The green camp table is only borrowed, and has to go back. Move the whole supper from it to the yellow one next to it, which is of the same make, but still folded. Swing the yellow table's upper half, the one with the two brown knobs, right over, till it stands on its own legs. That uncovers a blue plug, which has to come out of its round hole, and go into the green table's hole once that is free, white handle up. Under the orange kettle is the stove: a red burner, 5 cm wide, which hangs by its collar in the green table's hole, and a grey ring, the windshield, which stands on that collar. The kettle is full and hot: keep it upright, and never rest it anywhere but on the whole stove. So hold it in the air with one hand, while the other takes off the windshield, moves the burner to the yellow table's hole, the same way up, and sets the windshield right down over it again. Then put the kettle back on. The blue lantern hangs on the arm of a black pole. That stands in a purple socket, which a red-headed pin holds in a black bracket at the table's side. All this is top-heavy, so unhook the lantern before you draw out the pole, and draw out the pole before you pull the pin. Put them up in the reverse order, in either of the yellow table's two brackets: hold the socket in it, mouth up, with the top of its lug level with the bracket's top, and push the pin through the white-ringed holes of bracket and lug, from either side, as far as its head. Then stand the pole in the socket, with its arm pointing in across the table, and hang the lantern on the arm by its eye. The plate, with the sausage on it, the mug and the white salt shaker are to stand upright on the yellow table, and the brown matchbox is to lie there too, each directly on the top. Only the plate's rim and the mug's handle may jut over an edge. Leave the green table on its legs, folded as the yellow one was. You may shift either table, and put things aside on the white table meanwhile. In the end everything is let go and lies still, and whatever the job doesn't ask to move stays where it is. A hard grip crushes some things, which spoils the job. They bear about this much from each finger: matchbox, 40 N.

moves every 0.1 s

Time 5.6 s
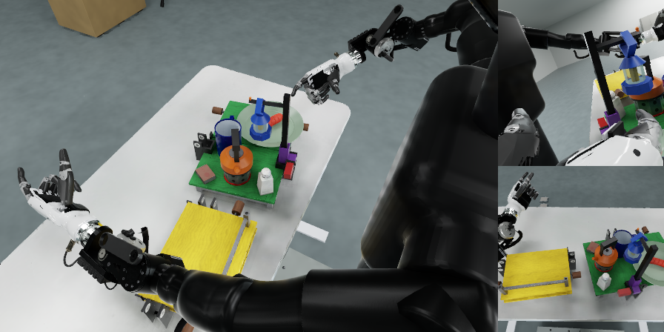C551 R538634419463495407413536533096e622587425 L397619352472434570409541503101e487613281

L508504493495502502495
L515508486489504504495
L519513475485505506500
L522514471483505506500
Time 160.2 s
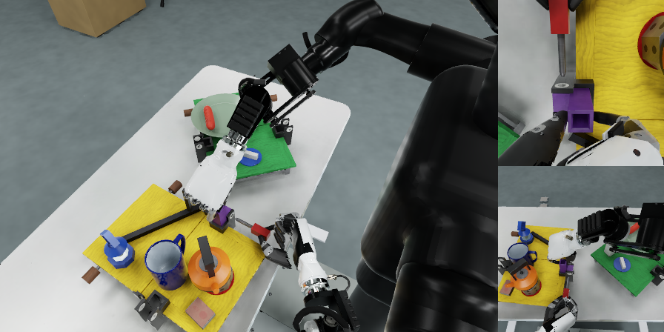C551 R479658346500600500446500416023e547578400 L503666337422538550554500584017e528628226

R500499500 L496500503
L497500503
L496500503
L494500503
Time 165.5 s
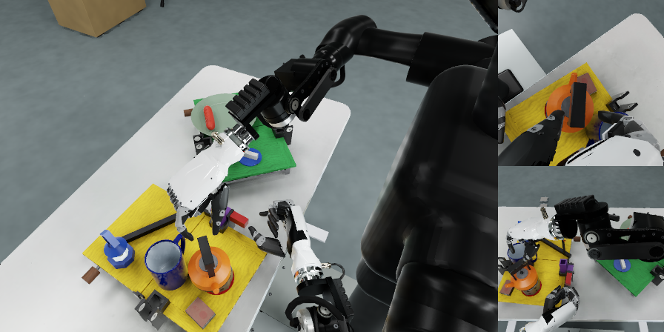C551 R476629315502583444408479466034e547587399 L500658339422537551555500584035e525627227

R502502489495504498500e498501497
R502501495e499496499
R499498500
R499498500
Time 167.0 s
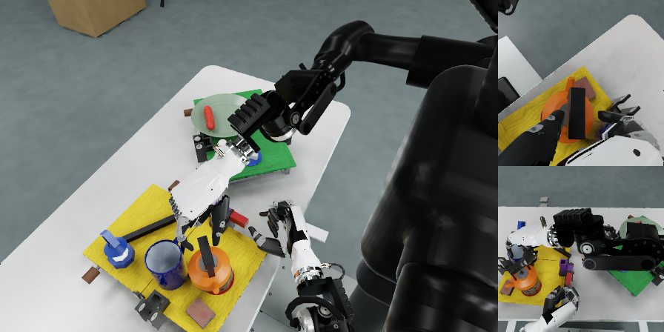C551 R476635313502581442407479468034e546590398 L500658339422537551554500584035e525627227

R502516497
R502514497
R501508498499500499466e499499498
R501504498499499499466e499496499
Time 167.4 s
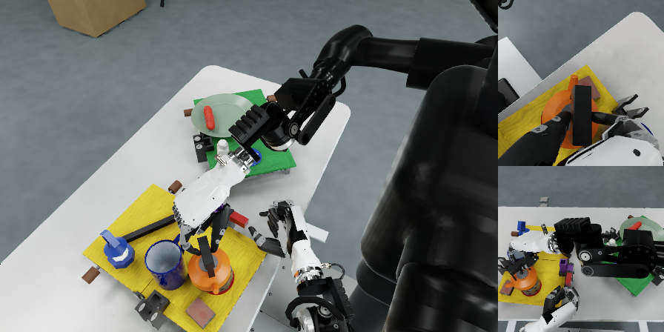C551 R476639313503581441407480468019e546591397 L500658339422537551554500584035e525627227

R500499499500499500486
R500500499501500500486
R500500499500500500486
hold
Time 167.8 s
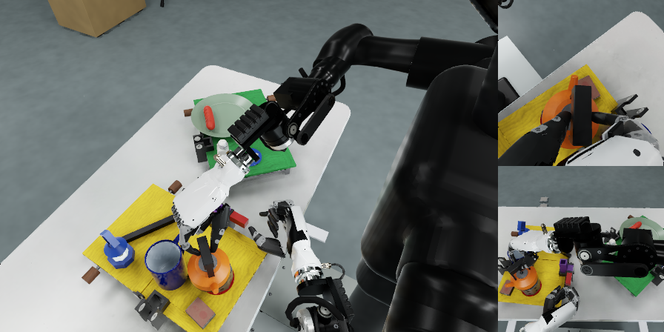C551 R476639313503581441407480468019e546591397 L500658339422537551554500584035e525627227

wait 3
R501497500
R501494500500501500490
R504495501500505500490
R507497503500508501490
R508500502500507500490
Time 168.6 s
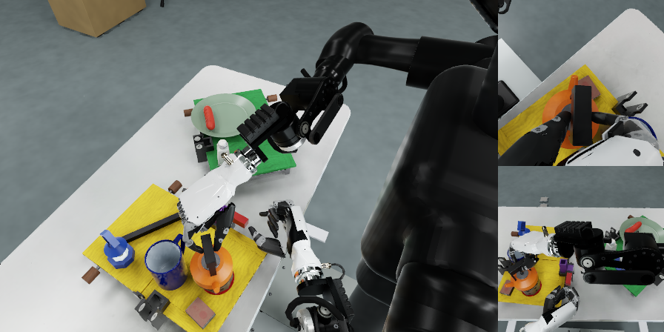C551 R478638313498581441405480475019e546591398 L500658339422537551554500584035e525627227

R507502502500506500490e501494503
R504502501500504500490e500492501
R501501501
R499501501500500501524
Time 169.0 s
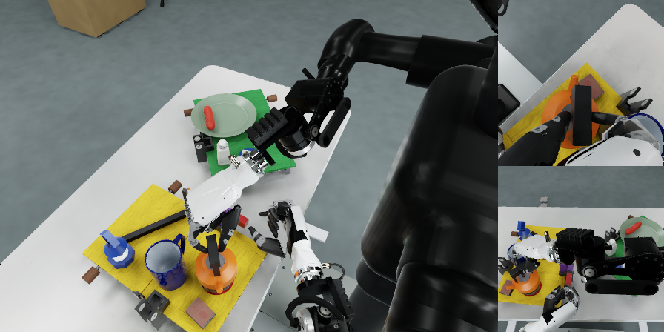C551 R479639313496581441404480479019e547589399 L500658339422537551554500584035e525627227

R499500500500500501524
R500500501500500500513
hold
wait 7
R500489501
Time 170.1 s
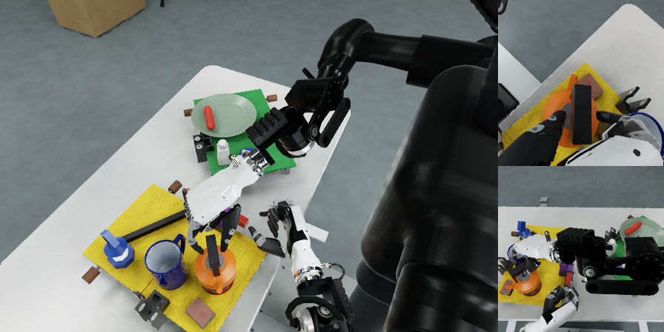C551 R479639314496581441404480479031e547588400 L500658339422537551554500584035e525627227

R500477502
R498478523504501500516
R498487542508501500516e513470519
R496498560511502500508e518471523
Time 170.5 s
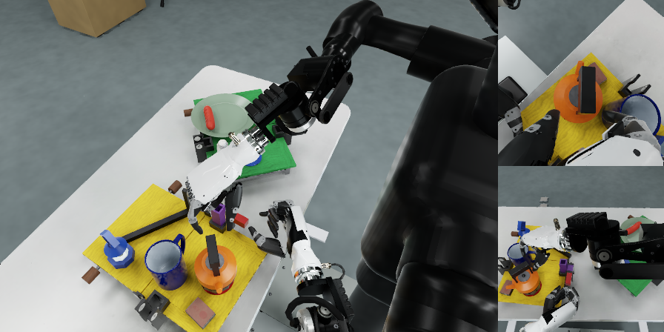C551 R480634324498585447404484478043e550581405 L500658339422537551554500584035e525627226

R495503568513502500500
R495508572513503499500 L499492502500504506500
R495509572512503499500 L498483504500508512500
R495509572512503499500 L496466508501517523496
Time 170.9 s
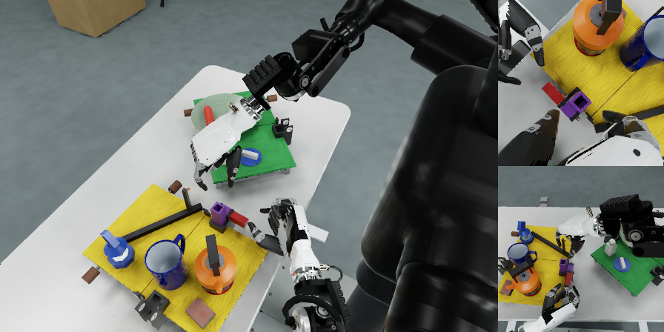C551 R480639352500593463403490477043e558575413 L500653341423526558562507578035e521624226

R496509571512503499500 L494452511502524533500
R496508571513503499500 L490447511502524540500
R496509571513503499500 L489447510502524543500
R496508565511503499500 L487453507501520545500
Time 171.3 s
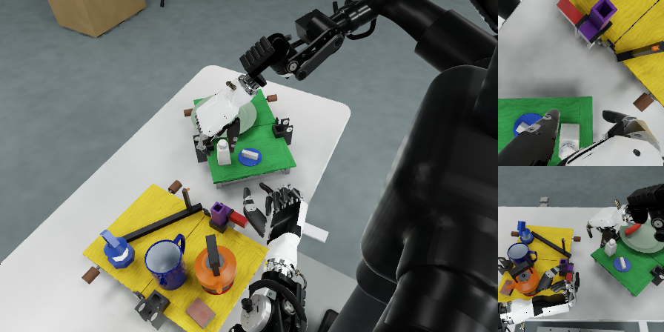C551 R479644381502598481402497478043e564572417 L497632345446485582571545555035e507612226

R497507560510503499500 L484458504501515547500
R497504544508502500500 L486463503501514547500
R497502529505502500500 L487466503501513548500
R498500512 L488471502502512548500
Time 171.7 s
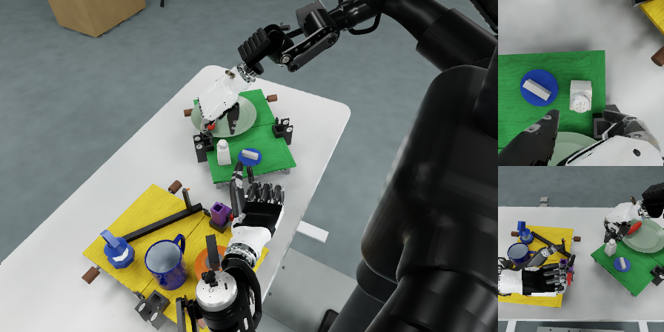C551 R479646396503599490402501481043e566572418 L493617346486458590534583544035e499602228

R498499505 L490474502502512547500
R499499501 L489481501501513547500
R499499501 L489485500501513547500e486475509
R499499501 L487494500499513546500e487474509
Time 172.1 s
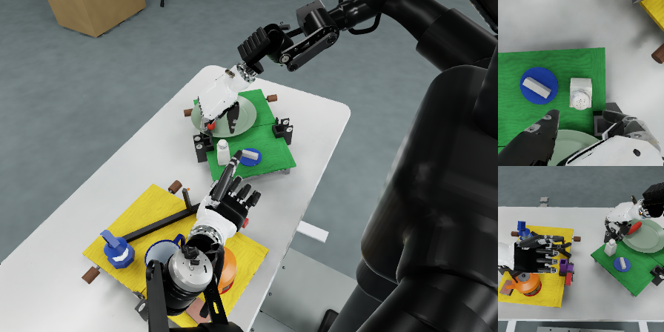C551 R479646397503599490402501481043e566572418 L490611346533463587482588544035e494594231

R499499501 L487500499497514547500
L483506498495515547500
L480512498493515545500
L475519498491515544500e489483516
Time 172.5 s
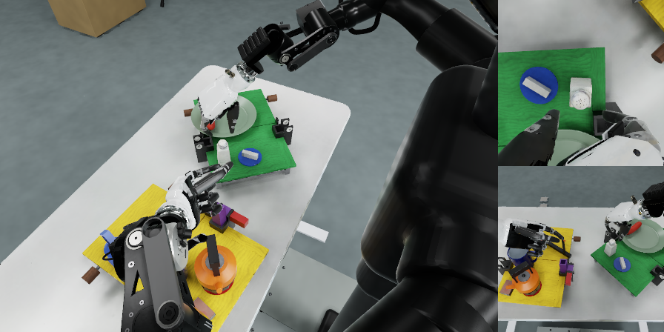C551 R479646397503599490402501481043e566572418 L483618345564507577438563546035e490589236

L472524498489516543500e489481517
L466525499487517543500
L464527500485517542500
L463532500482518540500
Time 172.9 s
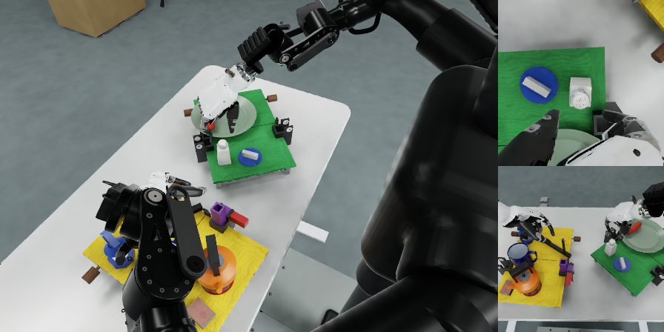C551 R479646397502600490402501481043e566572418 L469631343558563552421527555035e485585244

L462535501480519538500e488492530
L467533504481519533500e489492532
L472527507482520531500
L477528509482520527500
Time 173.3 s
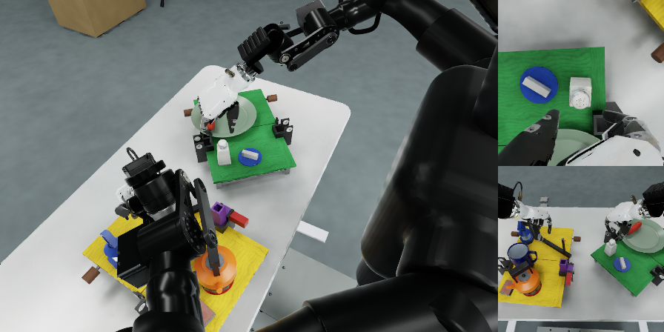C551 R479646397502600490402501481044e566572418 L454646342526595516431507572035e481584257

L482530510481520524500
L484528510482519522500
L486525511484518521500
L490517508489513515500
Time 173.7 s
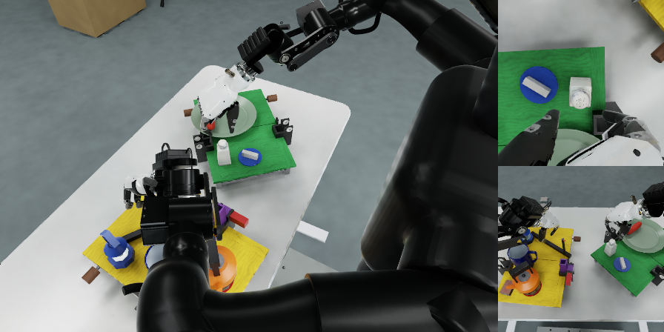C551 R479646397502600490402501481044e566572418 L447658345495599488450508586035e479585269

L495511507493508509500
L496504503497503504500
L499501502
L499499501
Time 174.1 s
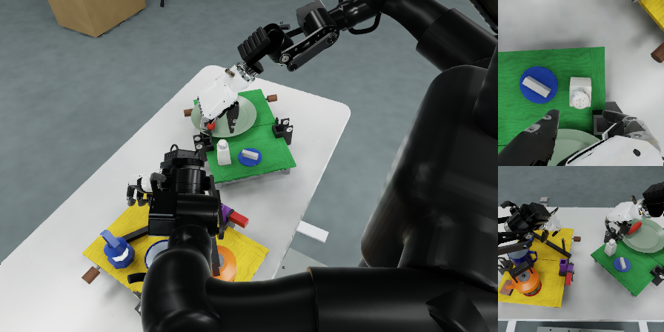C551 R479646397502600490402500481044e566572418 L446660346489598484454509588035e479586272

hold
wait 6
R500507498 L500507501
R500515497 L499514501
R502522495 L500518499
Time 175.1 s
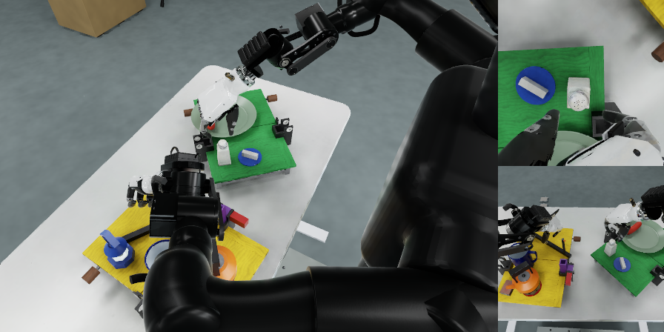C551 R478649397501600491402500481044e565573418 L445663346488598485453508588035e479587273

R502523495 L501518499499500500500
R502521496 L501516499
R501520497 L501514499
R501517498 L501512499
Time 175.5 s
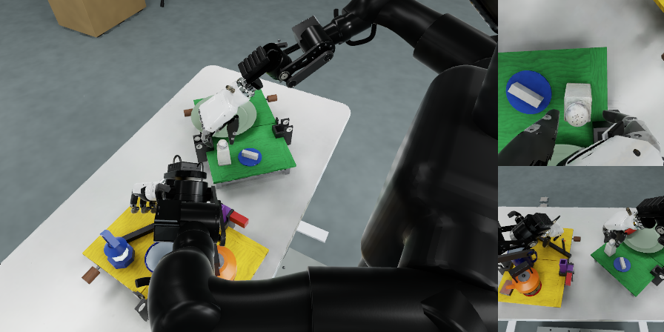C551 R478657396502600491402500481044e564577417 L445668346488598484453509588035e479590274

R502515498 L501511499
R502509498500500499460 L500507499500500500465
R501505498500500499460 L500503499500500500465
R501502498500500500476 L500501500500500500491
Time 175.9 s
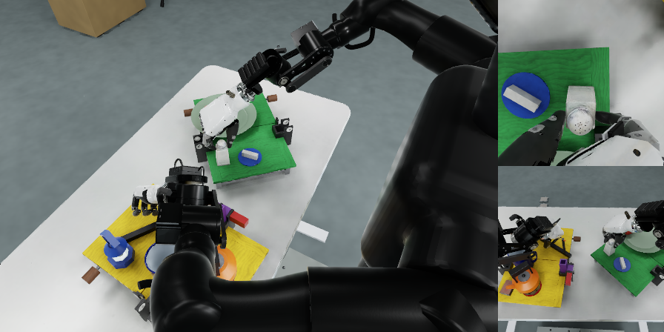C551 R478659396502600491402500481029e563579417 L445670346488598484453509588014e480591275

R501502498500500500476 L500501500500500500491
R502502498499500499475 L500501499500500500491
R502502498
R501502498
